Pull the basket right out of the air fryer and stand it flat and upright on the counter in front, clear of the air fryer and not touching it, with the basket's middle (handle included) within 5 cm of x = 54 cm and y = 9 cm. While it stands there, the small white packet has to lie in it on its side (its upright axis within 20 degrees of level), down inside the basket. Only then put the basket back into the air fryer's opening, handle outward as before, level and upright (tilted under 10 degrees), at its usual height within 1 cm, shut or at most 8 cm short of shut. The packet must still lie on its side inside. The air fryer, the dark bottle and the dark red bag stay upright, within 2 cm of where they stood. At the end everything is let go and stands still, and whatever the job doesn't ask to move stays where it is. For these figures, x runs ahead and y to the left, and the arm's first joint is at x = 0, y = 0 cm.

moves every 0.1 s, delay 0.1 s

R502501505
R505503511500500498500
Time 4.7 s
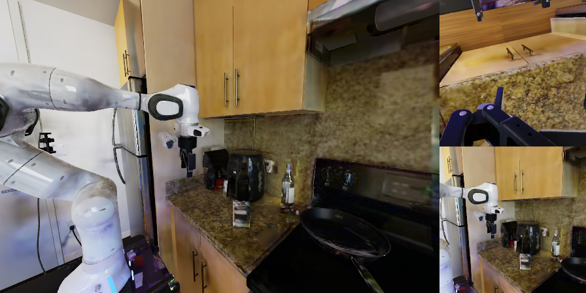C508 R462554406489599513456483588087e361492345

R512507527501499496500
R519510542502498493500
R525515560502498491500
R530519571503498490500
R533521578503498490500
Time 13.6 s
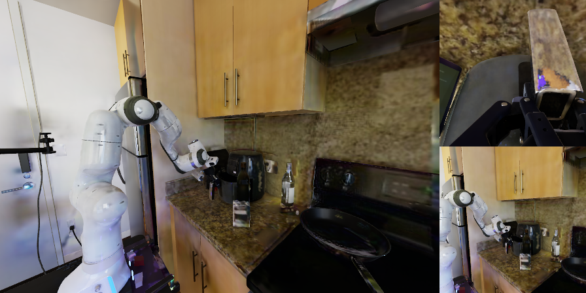C508 R494606494539590519457500590031e415487400

R476490486500504499490
R470489480500502499490
R463488473500499499490
R458487470501497499490
R456486468501496498490
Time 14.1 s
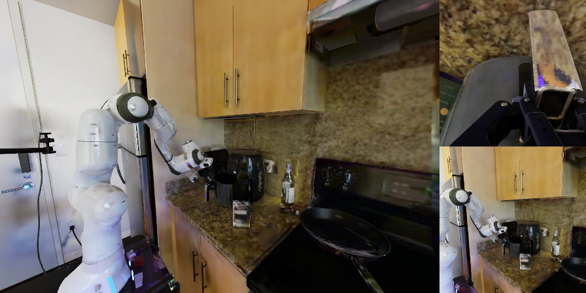C508 R485607488538591517458501591031e411485395

R456484469502495498490
R459483470503494498490
R461482471504494498490
R468483475504495498490
R474484479505496498490
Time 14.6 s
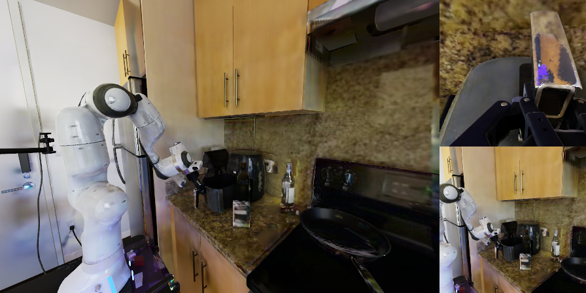C508 R469608474536592518451502587031e403481383

R480486484505497497490
R485487488505498497490
R493489494505500497490
R498492500505500497490
R502497505504501498490
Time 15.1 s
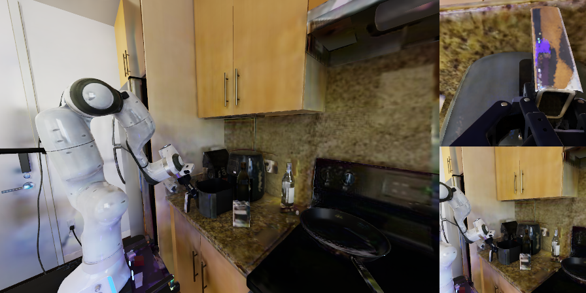C508 R460609464535591520447502585031e397480373

R504502509504502498490
R505502510503502499490
R505502510503502499490
R505502510
R505502510
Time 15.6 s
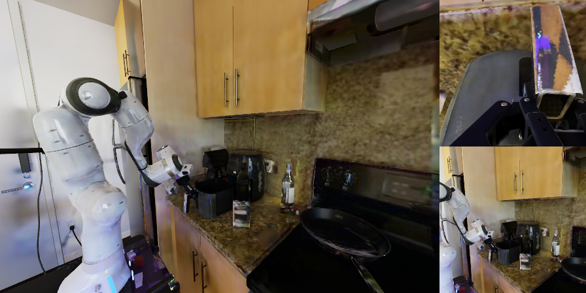C508 R459609464537590522446501584031e396480373

R505502510
R505502510
R505502510
R505502509
R504502508
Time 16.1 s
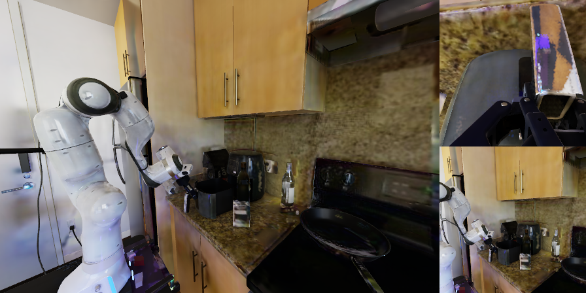C508 R460609464538590523448500585031e396480374

R503502506
R502502504
R500502501
R499502499
R498502498
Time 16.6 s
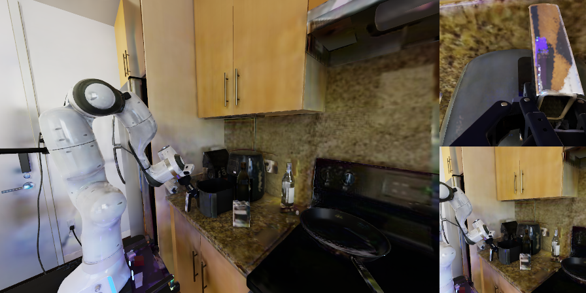C508 R461609467538589524449499586031e398480376

R498502497
R498502497
R498502497
R498502497
R498502497
R498502497
R498501497499499500514
R497501497499499500510
R496489496499499500536
R496475496499500500530
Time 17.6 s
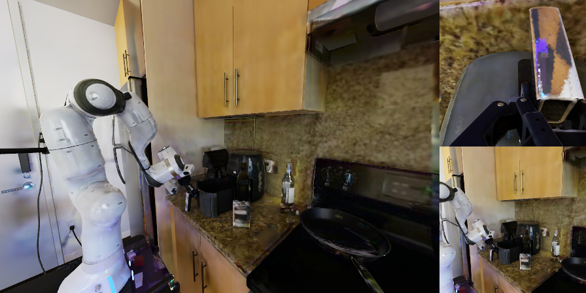C508 R460611466537590523448500585039e398480375

R497448497501501500538
R496427494501501499533
R504422487503504498531
R512425480503507498522
R534447469504514499514
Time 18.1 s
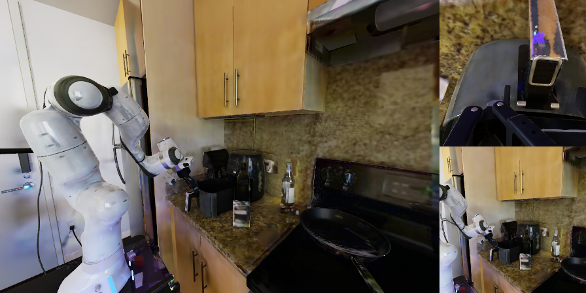C508 R461597466538590520449503586078e393480366

R553467462503520499505
R568483458503524499500
R578491458503527499500
R583494460503528498500
R585495463503528498500
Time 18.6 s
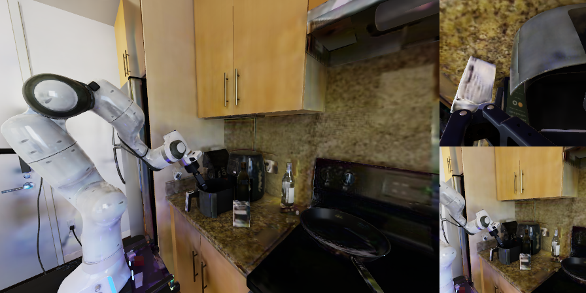C508 R480589451544589512470502595087e389481359

R580495468503526498500
R574495473503524497500
R558494482503519497500
R545493489502514497500
R529491497503509498500
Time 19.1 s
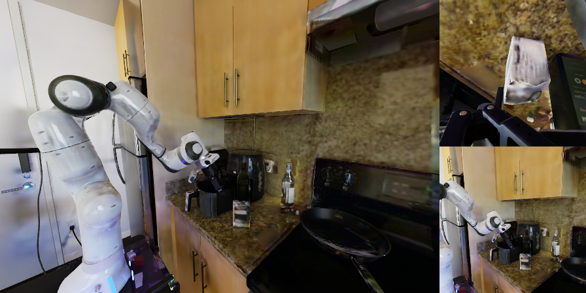C508 R504591438547588499497502600087e396480369

R518489500503506498500
R512488501503504498500
R509487500503504498500
R508486500503503498500
R507486500503503498500
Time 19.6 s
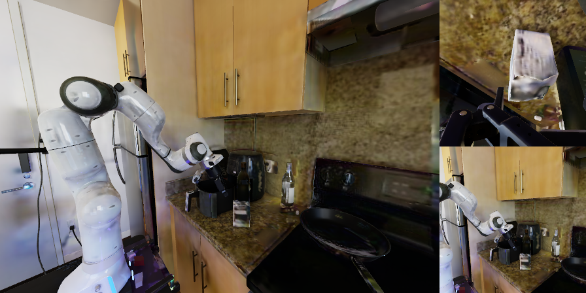C508 R508591437547588497502502600087e399480372

R506488500502502498500
R503491499
R500494499
R498497499
R497499499
